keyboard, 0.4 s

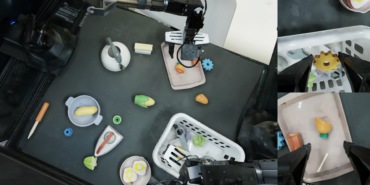R 173 695 277, 0 94 -35, -100 2 8, 57. L 138 673 -108, -14 99 -3, -82 -10 56, 46. Camera 756, 1 98 18, 100 -1 0

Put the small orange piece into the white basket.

R> a1 f2 x1 L> d1 f3 s1 x46
